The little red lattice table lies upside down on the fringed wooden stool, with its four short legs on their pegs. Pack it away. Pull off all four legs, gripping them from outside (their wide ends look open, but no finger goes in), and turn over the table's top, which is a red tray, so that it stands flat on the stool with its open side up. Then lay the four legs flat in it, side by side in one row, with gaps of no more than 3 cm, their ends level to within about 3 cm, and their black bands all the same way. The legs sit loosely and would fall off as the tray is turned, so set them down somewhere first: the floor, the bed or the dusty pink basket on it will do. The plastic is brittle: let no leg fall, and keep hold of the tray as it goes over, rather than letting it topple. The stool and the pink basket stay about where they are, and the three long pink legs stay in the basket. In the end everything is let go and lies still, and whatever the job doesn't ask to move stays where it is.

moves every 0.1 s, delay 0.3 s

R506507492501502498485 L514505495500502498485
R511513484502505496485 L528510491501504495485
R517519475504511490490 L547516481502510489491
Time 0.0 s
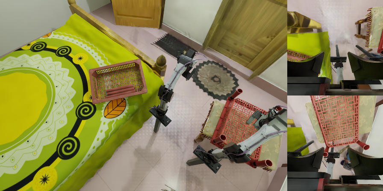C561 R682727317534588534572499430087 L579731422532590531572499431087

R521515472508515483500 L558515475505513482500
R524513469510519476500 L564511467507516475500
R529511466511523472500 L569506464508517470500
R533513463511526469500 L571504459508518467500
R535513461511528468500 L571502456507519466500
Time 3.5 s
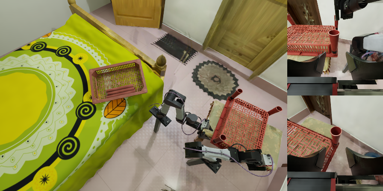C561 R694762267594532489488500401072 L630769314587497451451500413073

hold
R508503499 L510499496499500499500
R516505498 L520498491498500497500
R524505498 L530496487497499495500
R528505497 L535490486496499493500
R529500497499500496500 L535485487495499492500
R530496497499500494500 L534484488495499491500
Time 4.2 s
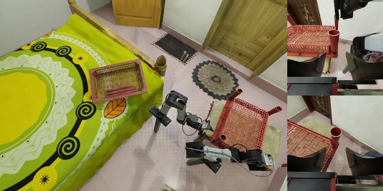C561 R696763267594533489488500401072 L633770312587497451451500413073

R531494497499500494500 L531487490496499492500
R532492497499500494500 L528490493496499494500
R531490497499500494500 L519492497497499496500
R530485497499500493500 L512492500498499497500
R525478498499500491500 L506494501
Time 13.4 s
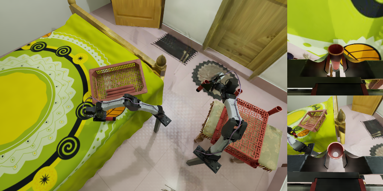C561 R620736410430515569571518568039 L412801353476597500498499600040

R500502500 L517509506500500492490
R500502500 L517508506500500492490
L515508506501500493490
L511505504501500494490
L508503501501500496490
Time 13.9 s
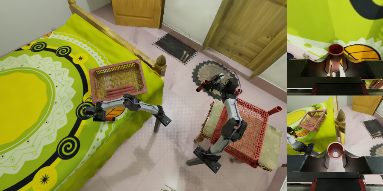C561 R620736410429515569571518568039 L412801353476597500498500600040

L505501500
L501498500
L499497500
L498497500
L498497500
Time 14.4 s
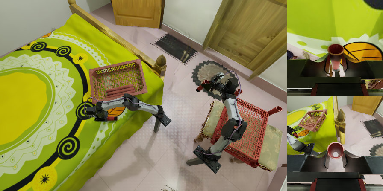C561 R620736410429515569571518568039 L416803355482598500498500600040

L497497500
L497497500
L497497500
L497497500
L497497500
L498498501
L499499501
L499499500
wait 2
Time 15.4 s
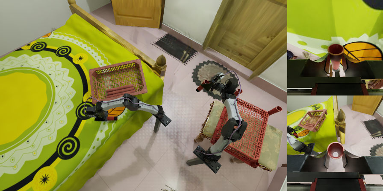C561 R620736410429516569571518568039 L415803355482598500498500600040

L499502500
L499505500
L499506500
L499509500
L500512500
L501512500
L501515500
L500515500
L499515500
L500517500
L500519500
L500500500
hold
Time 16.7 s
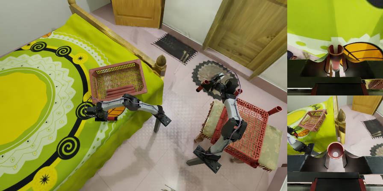C561 R620736410429516569571518568039 L416804355482598500498499600040

L500499500
hold
L499500500500500501514
L499500499500500501509
L499500500500500501508
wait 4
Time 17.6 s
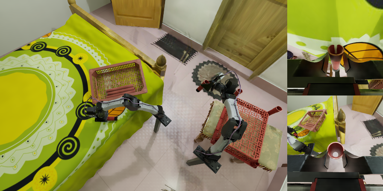C561 R620736410430516569571518568039 L416804355482598500498500600048

L501486500
L501471500
L507451501502502501500
L514433503504504502500
L529429524510511503500
L537428543514518506500
L545441562518524507500
L548458575520527507500
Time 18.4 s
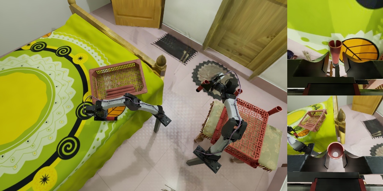C561 R620736410430516569571518568039 L417795356481598502499498600048

L549471581522529507500
L547475578523529508500
L548471570524529511500
L550466566525529512500
L556464562526529513500
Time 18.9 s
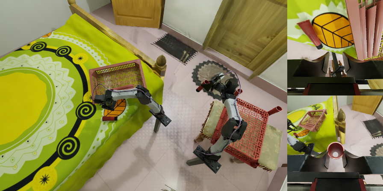C561 R620736410430516569571518568039 L435778375481595524522480596048

L559464560527530512500
L564466558527531511500
L566467557528532510500
L569469555529533509500
L571469553529533509500
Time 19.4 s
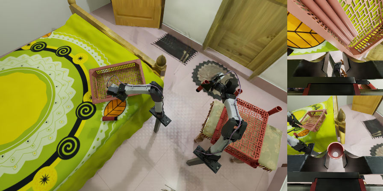C561 R620736410430516569571518568039 L462768400490582556556458571048

L573470551530534508500
L576470549531534507500
L578471545531535506500
L579473541532534504500
L580473536532534503500
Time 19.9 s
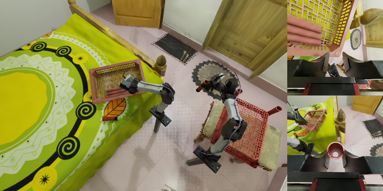C561 R620736410430516569571518568039 L492760419513562578580447529048

L581474531532534502500
L577474524530531501500
L572474518529529499500
L564474512526526498500
L559474508525524498500
